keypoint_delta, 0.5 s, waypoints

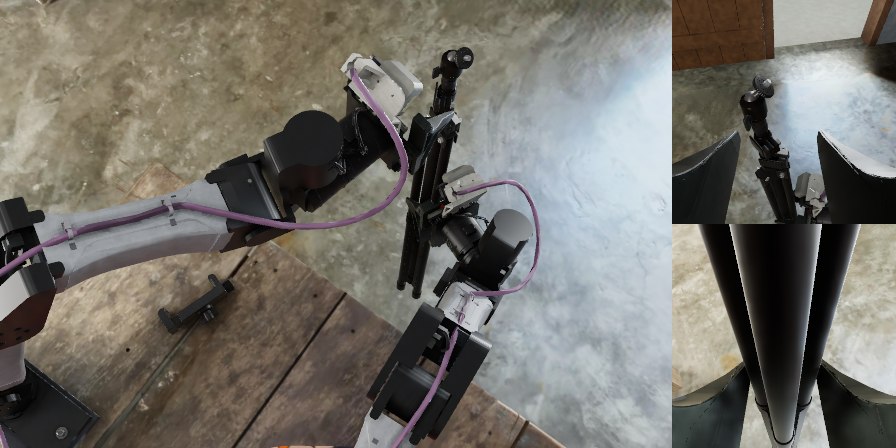R 140 1242 451, -47 22 85, 88 6 47, 49. L 102 850 424, 75 3 66, 66 -3 -75, 58. Camera 1143, 0 95 31, 100 0 0

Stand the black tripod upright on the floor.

R513481517536474524457468483 L516515506502501498496496505
